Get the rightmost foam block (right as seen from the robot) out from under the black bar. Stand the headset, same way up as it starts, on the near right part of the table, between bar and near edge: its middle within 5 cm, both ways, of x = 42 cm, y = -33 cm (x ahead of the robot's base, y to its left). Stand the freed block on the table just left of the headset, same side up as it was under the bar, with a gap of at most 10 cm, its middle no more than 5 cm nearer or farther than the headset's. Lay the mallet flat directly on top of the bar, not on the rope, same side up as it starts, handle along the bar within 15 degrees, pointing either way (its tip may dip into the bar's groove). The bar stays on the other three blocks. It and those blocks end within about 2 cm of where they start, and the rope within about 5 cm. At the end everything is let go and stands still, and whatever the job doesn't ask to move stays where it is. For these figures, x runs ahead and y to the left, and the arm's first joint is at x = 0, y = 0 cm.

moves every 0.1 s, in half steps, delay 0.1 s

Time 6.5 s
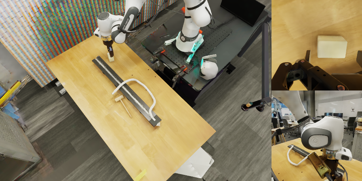C563 R453794473500600499532499405083e537647480

R496538499
R494528499
R496522499
R496520499
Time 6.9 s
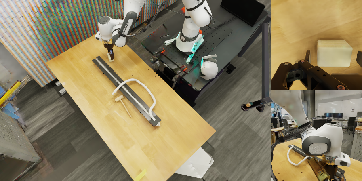C563 R452800473500600500532500405083e533651479

R498522498
R498522498
R498522498
R498520498
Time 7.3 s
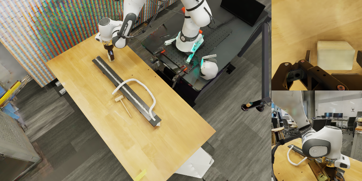C563 R452803473500600500532500405083e532653479

R498514500
R498508500
hold
hold
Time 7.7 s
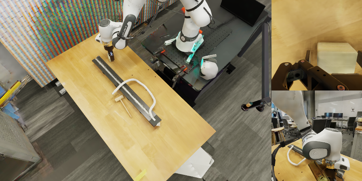C563 R452804473500600500532500405083e531654479

hold
hold
R500500500500502500460
R500500500500502500460
R500500500500502500460
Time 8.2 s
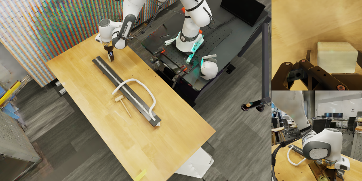C563 R452804473500600499532499405071e531654479

R500500500500502500460
R500500500500502500460
R502502500500502500460
R502502500502500500460
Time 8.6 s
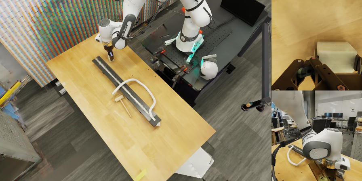C563 R452804473500600499532499405056e531654479

R502502500502500500460
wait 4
R513492508
R522482515
R542478508
R561472501
R579470486
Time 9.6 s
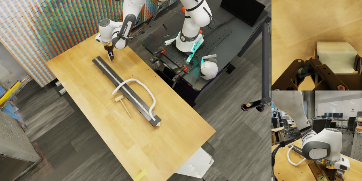C563 R454804473500600499531499405056e532653479

R591468473
R594466464
R593464462
R594462464
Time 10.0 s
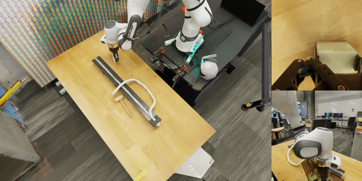C563 R465804467501600500531499405056e536649476

R592462466
R570464482
R562470485
R555474488
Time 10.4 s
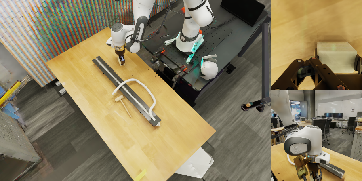C563 R475802462501600500531499405056e540645474

R553478488
R541478492
R534486495
R526490500
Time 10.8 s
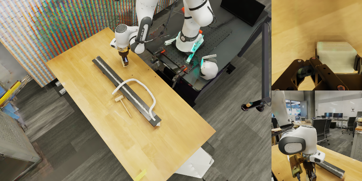C563 R480803459501600500531500405056e542644473

R522494501
R520498501
R518500499
R518502497
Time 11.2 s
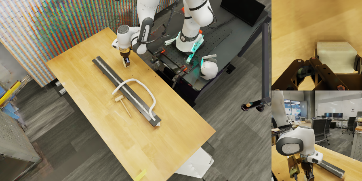C563 R482804459500600500531500405056e542644472

R516506496
R514504496
R514504496
R514504496
